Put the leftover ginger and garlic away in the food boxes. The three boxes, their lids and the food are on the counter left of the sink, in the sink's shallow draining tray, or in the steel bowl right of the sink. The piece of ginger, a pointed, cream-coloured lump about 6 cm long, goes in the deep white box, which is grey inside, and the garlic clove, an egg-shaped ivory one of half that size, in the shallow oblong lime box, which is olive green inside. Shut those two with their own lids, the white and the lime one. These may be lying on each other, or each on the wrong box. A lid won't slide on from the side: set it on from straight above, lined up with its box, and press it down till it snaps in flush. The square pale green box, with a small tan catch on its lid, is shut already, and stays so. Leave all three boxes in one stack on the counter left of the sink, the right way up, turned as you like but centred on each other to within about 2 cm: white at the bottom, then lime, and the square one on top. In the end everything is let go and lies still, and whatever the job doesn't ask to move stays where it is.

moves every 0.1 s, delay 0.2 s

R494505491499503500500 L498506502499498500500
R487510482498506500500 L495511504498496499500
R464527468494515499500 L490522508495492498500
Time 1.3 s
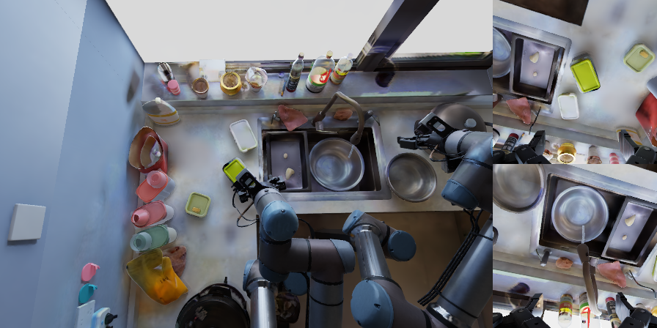C576 R639706323489588546403501475087 L506707284488588546404501471088

R444543456491524499500 L486532511493488498500
R429554456488530499500 L481544515491483496500
R421560459487534499500 L477554518489480495500
R422559467488533499500 L473562520488477494500
R425557475488532500500 L471567522487475493500
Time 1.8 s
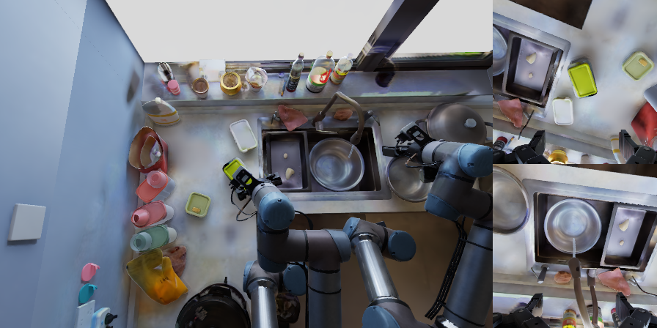C576 R627715314496591540400500492087 L503715287486591540407502462088

R424557481489532501500 L469571523487474492500
R424557484489531501500 L469573524487473491500
R421559487488533503500 L469573524487473490500
R418561489488534503500 L469574524487473489500
R413563492488535505500 L469573524488472489500
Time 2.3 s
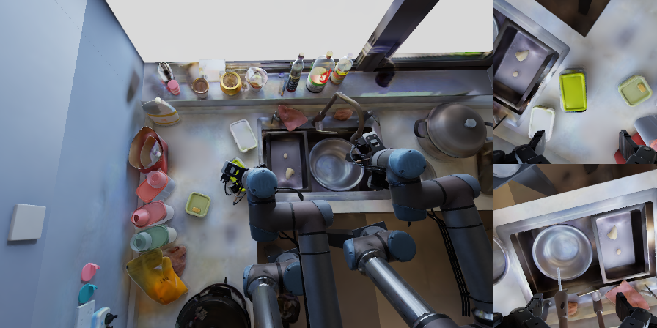C576 R604732307507596527403500525087 L494734294484596523420502440088

R409566494488537506500 L469573525489472488500
R406568495488538508460 L469573525490472487460
R404570496488539509460 L469573525490473487460
R402571497488540510460 L469573525491473486460
R402572497489540511490 L469573525492473486490
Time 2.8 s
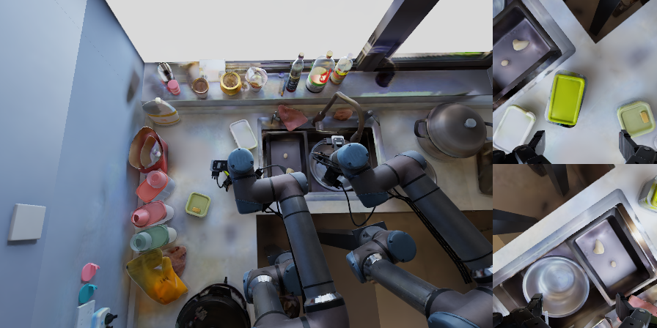C576 R578751305508599512419500559087 L485756301492599507441501420088

R401572497490540512467 L470573526493473485469
R401572497491540513482 L470573526494472485484
R401572498493540514500 L470573526495472485500
R401572498494540515500 L469573526495472484500
R401571498495540515500 L471571524496475485500
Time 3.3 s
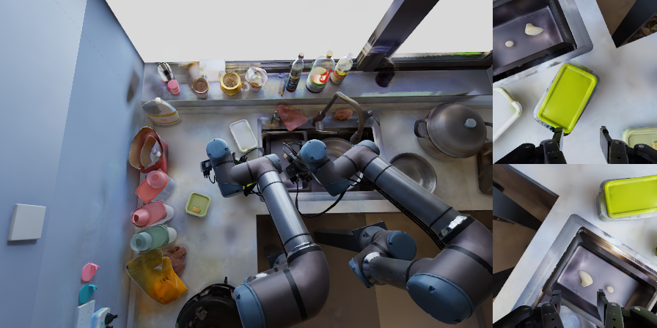C576 R549773305498600499450500587047 L477778309506600498466501406048

R401571498496540516500 L474569523497477486500
R413570498497535514500 L480562518498482490500
R425568498498530512500 L485555513499487493500
R447560498498521509500 L491544508500492495500
R466551499499513506500 L494535504500495497500
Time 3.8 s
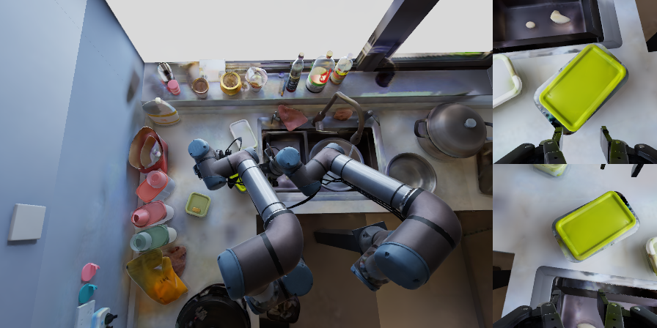C576 R520794305482598499489499599047 L469799316521598498490500400048

R481536499499507503500 L497523502500497498500
R490523499500503502500 L498514501
R495513499 L499508500
R498507499 L500505500
R499504499 L500503500
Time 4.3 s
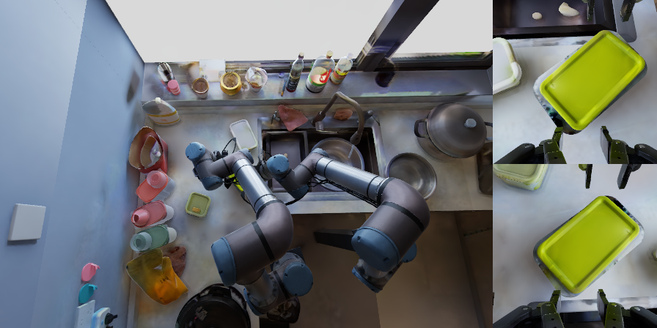C576 R509808305476597501504500600047 L467808317524597499496500400048

R500502499
hold
hold
hold
hold
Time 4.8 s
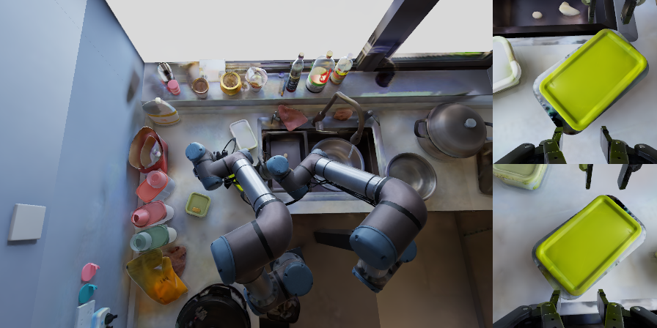C576 R509809305476597501504500600047 L467809318525597499496500400048

hold
R500508499500501500500 L501507501500501501500
R500517498 L502515502
R500522498500502500500 L502521502
R500525498 L502524502
R496520499 L505519501
R492514500 L509513500
R491507500 L510507500
R490501501 L510504500
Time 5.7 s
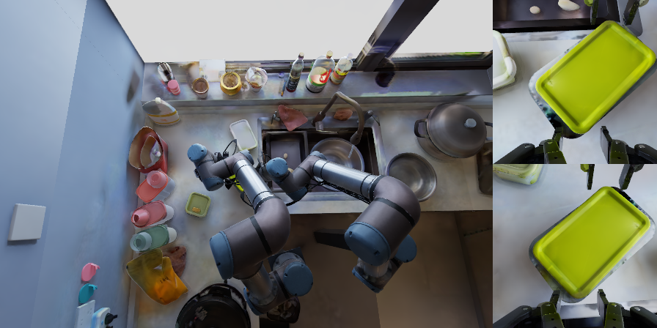C576 R508815304476597501505500600047 L467815318524597499496500400048

R492499502 L508502500
R494498502 L506500501
R495486500 L504488498
R494474499 L502476496
R489465485500500502500 L497466483500502498500
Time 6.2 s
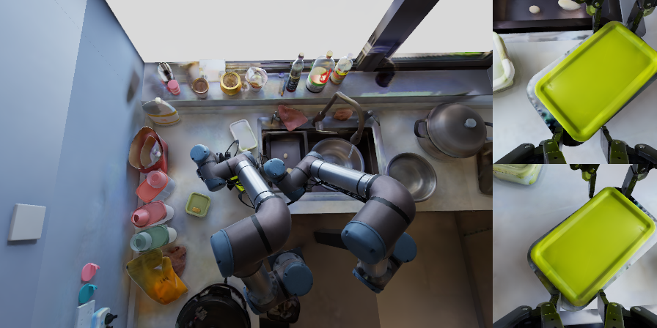C576 R507816304476597501506500600048 L469816318523597499496500400049

R484457473501501503500 L491460471500503498500
R477464451501504503500 L486468452500505497500
R473474433501506503500 L483478436499507497500
R471487418501508502500 L482492424499509497500
R469496409501510502500 L481501416499510498500
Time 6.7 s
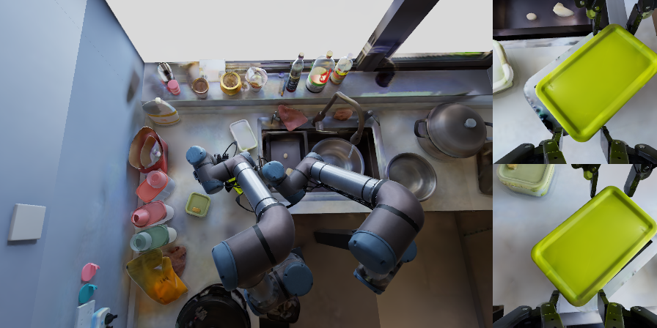C576 R504809297476597501507501600048 L467808312524597499494500400049

R472509406501512501500 L484514414499512499500
R475519405501513500500 L488524415499513499500
R481532412501515498500 L496538423500515500500
R487544419500516497500 L502548431500516501500
R494550436500515497500 L509553446500515501500
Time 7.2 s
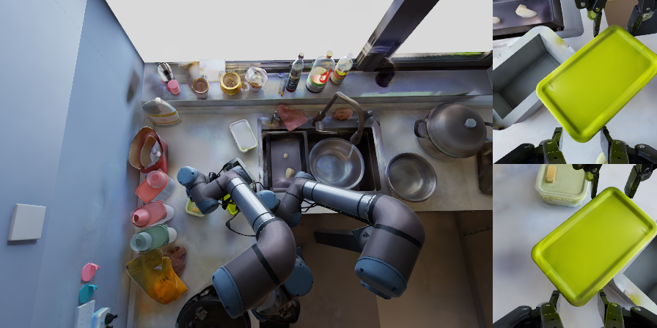C576 R495809270476597503517501599048 L461809289525597496483500401049

R500552451500513497500 L514556459500513501500
R501545468500510498500 L513549471499510501500
R501536480501506499500 L510540480499507500500
R500524490501504500500 L507527487499504500500
R499514497 L505517491
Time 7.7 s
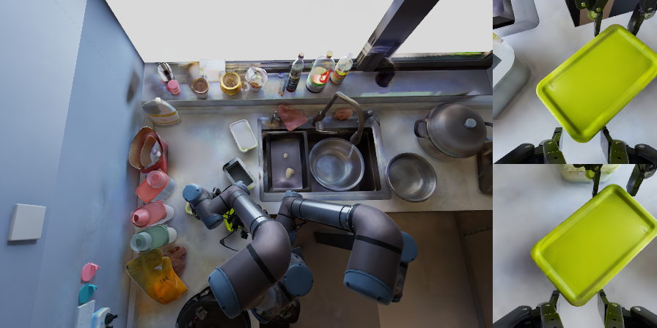C576 R494824250480598505531501595048 L462823274523597493470501405049

R498506500 L504510494
R498502502 L503506495
R498500503 L503504496
R498499504 L502502497
R497498504 L502502497
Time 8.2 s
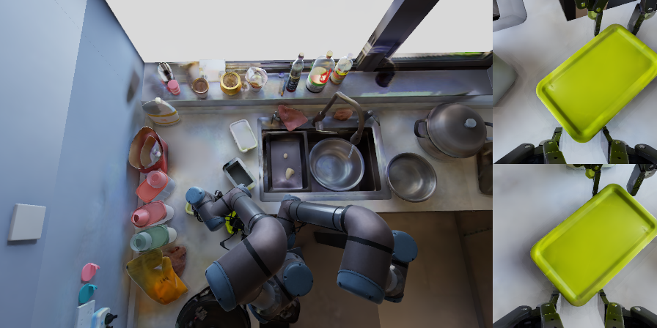C576 R494829247481598506533501594048 L463828272522597493468501405049

R497498504 L502501497
R497498504 L502501497
R497497504 L502501497
R497497505 L502501497
R497497505 L502501497
R497497505 L502501497
R497497505 L502501497
R497497504 L502501497
R497504505 L502508498
R498510506 L502515499
R497514506 L502519499
R497516506 L502521499
R497512506 L502516498
R497508506 L502512498
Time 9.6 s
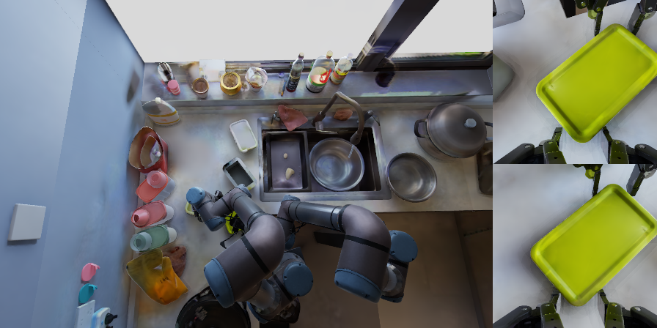C576 R495832247481598506533501594048 L463831272522597493467500405049

R500503504 L499507499
R504500503 L496504500
R506497502 L493501501
R508496501 L491498501
R500500500 L500500500
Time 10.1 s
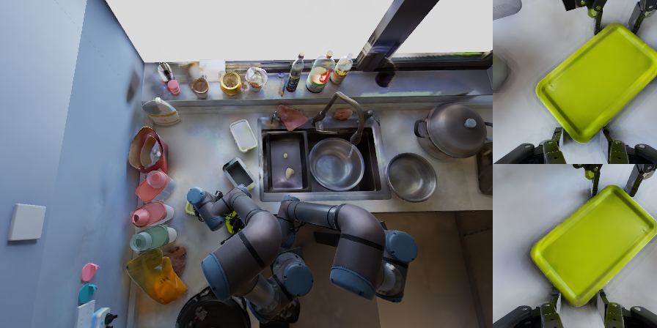C576 R495835248481598506533500594048 L463834272523597493467500405049

R500500500
hold
hold
hold
hold
hold
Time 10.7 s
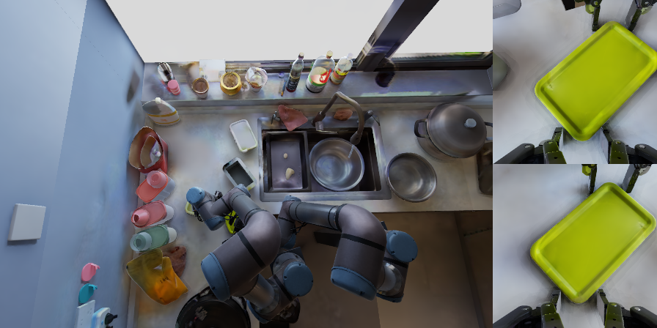C576 R496835248481598507533500594047 L462835272523597492467500405049

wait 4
R500488500
R501476500
R514470515499494498500
R528466531499488498500
R548474553499480496506
R563481569499473495506
R573488581499469494509
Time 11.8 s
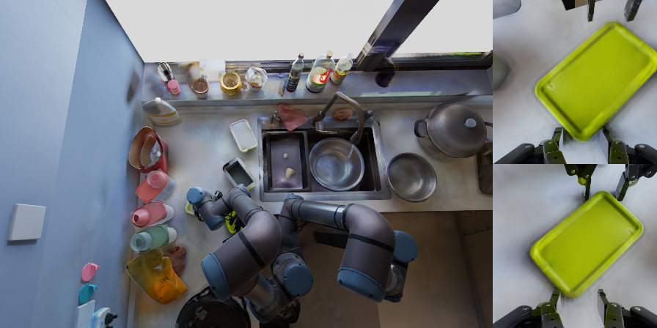C576 R498829251481598506529500596047 L463835272523597492467500405049

R579492588499466493509
R582493591499465493510
R583494593500464493506
R583494593501464493509
R583494594501464493507
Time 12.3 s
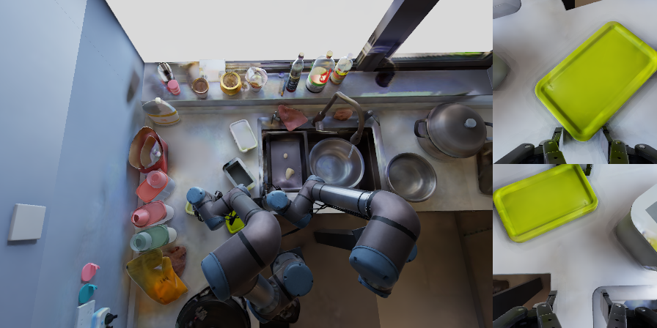C576 R519825275487599500498500600055 L463835272523597492467500405049

R583495594502464493509
R583495595502464492507
R576503586503467493508
R568511579503471494506
R553527561502477496505
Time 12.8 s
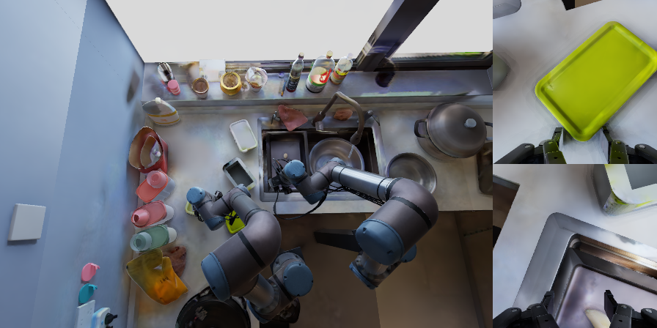C576 R544824303495600498461500592064 L463835272523597492467500405049

R541543546501483497500
R526558530501489498500
R516570518501494499500
R509566509500497499500
R505559504
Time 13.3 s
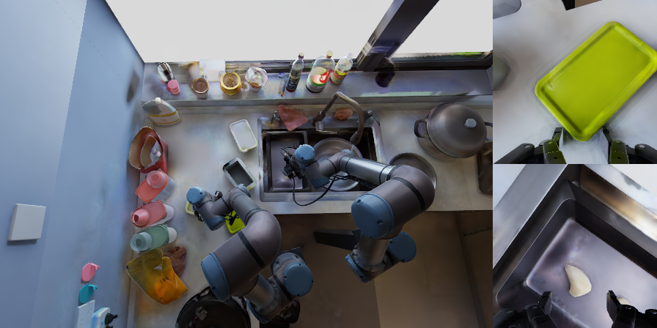C576 R559832321500600500441500581069 L463835272523597492467500405049

R503541501
R502526501
R501514500
R501507500
R501503500
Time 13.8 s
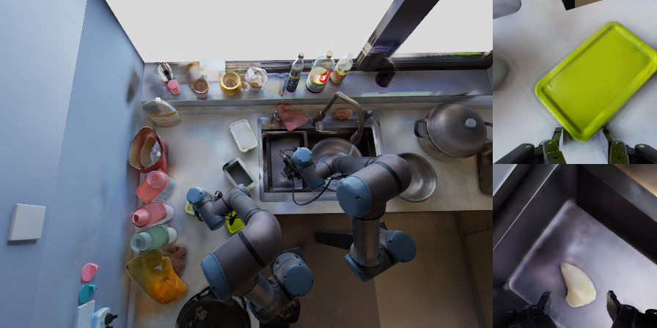C576 R561848323500600500440500580069 L463835272523597492467500405049

hold
hold
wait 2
R500508501501494500500
R499516501501488500500
R499521501501487500500
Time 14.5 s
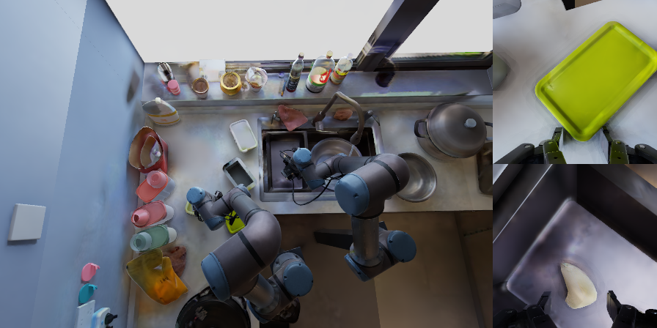C576 R561849323500600500439500580069 L463835272523597492467500405049

R499523501501488500500
R498523501500491500500
R498522501500494500500
R499516500500497500460
R499511500500498500460
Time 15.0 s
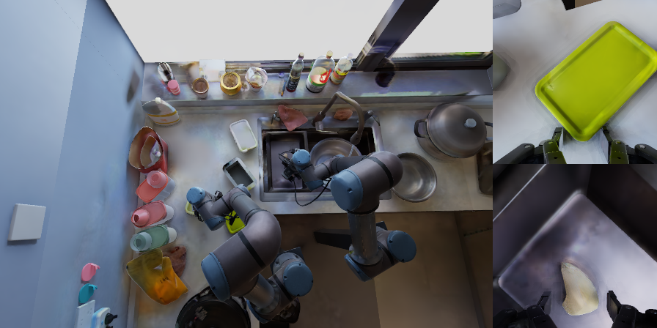C576 R561855323500600501431500572069 L463835272523597492467500405049

R499506500500499500460
R499503500
R499501500500500500460
R499500500500500500460
R499500500500500500460
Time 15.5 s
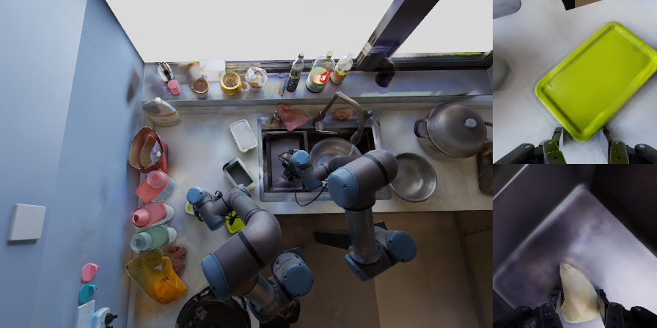C576 R561858323500600500430500571048 L463835272523597492467500405049

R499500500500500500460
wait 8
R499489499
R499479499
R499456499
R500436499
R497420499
